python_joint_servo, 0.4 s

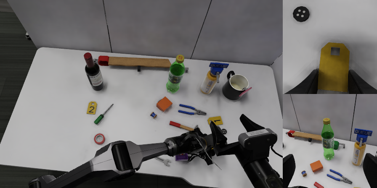R joints 23 37 -35 -4 21 4, 237 -221 348, 89 35 -28, 35 -93 -4, 84. L joints -66 150 -122 0 36 4, 257 -253 13, 19 -47 -86, -93 -37 -1, 38. Camera -4 -7 938, 46 5 -89, 12 -99 0
right.servo_j([0.401, 0.650, -0.618, -0.076, 0.367, 0.078])
right.gripper.move(0.084)
left.servo_j([-1.153, 2.623, -2.130, 0.000, 0.624, 0.068])
left.gripper.move(0.038)

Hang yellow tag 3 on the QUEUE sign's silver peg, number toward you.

left.servo_j([-1.173, 2.552, -2.151, 0.002, 0.729, 0.057])
left.gripper.move(0.026)
